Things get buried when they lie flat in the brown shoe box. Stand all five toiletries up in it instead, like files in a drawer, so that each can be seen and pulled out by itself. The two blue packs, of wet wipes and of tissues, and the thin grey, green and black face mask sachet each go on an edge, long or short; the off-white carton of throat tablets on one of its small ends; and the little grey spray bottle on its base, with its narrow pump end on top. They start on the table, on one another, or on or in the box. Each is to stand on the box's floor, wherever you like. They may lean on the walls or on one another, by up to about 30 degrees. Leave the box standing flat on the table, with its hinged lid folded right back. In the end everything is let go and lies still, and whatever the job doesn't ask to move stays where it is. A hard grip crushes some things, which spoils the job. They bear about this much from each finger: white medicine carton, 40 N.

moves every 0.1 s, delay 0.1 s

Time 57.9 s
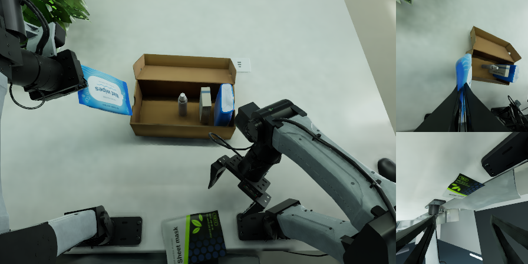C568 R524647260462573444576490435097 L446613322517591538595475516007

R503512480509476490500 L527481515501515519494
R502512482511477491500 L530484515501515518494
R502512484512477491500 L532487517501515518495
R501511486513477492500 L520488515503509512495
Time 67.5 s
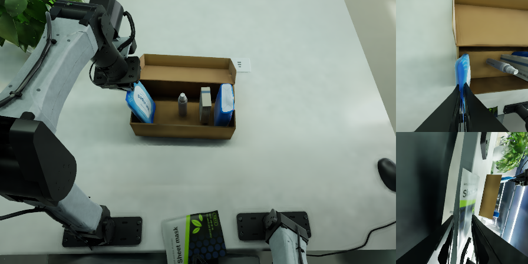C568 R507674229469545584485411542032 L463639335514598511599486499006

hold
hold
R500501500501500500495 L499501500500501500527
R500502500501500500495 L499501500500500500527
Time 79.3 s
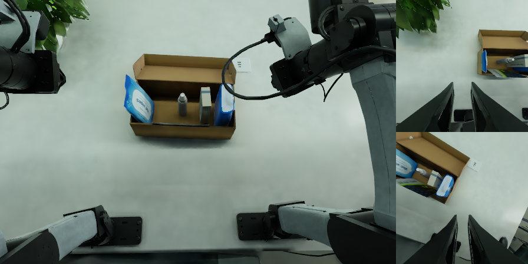C568 R549606320491593537590492544021 L434602317501588547600498501032

R500498497
hold
hold
hold
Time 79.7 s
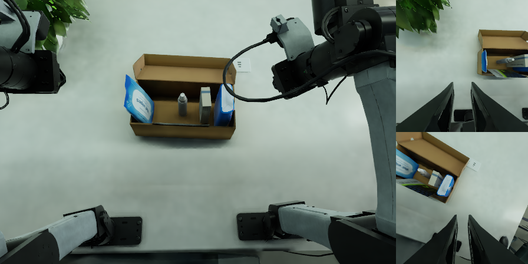C568 R549605319491592538590491543021 L434602317501588547600498501032

hold
hold
hold
hold
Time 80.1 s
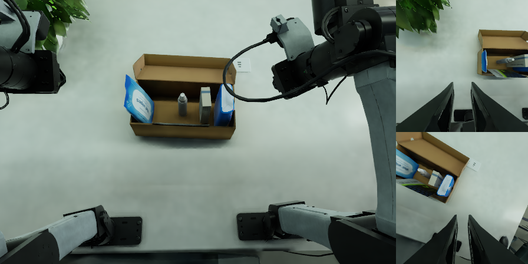C568 R549605319491592538590491543021 L434602317501588547600498501032

hold
hold
hold
hold
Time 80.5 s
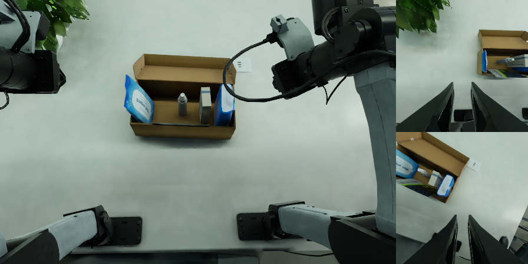C568 R549605319491592538590491543021 L434602317501588547600498501032

hold
hold
hold
hold
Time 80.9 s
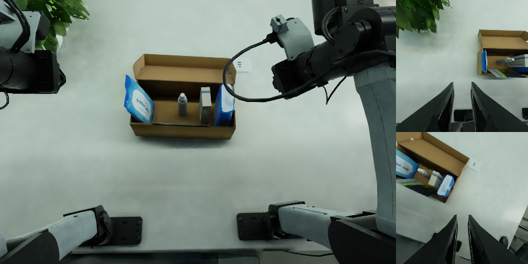C568 R549605319491592538590491543021 L434602317501588547600498501032

done
